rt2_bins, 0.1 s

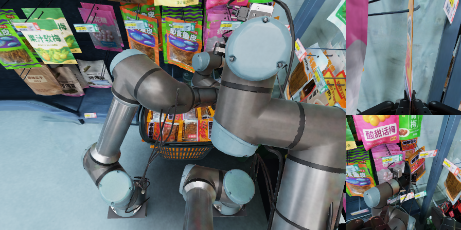R 260 -173 823, 71 -29 -64, -38 -93 0, 70. L 586 -372 566, 40 -89 -21, -89 -43 13, 3. Camera -154 24 1172, 55 -1 -84, -2 -100 0

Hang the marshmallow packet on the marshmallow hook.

0 128 128 128 128 128 128 50 129 128 128 128 128 128 255
